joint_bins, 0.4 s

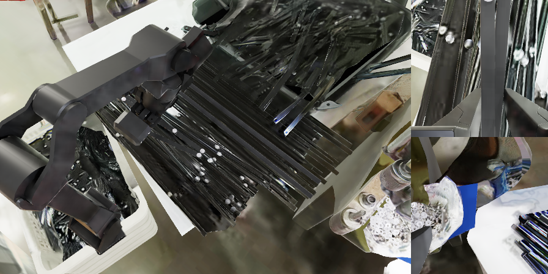R joints 1 70 74 -44 -1 0, 354 -226 276, 75 1 -66, 1 -100 -1, 86. L joints 18 88 66 -71 -19 -91, 221 360 109, -14 31 -94, 95 32 -4, 14. Camera 98 11 713, 27 34 -90, 79 -61 0

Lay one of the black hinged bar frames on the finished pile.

128 128 128 128 128 128 255 126 132 124 135 128 126 0
